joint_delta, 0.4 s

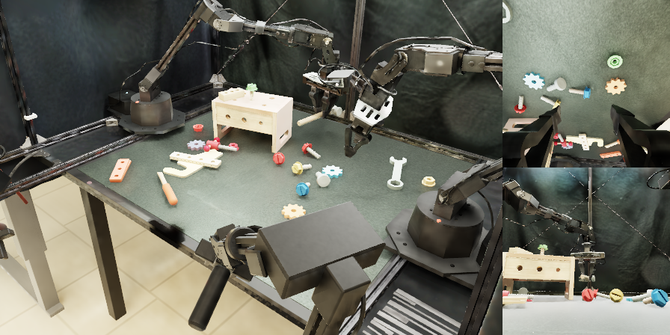R joints -1 -42 49 1 62 -11, -3 -248 166, -5 36 -93, -98 -20 -3, 57. L joints 31 39 -31 2 81 -48, 280 11 77, 2 -2 -100, 17 99 -2, 15. Camera -792 -642 604, 65 57 -50, 65 -76 -1

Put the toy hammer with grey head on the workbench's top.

R500500500500500500501 L499498493500506500487
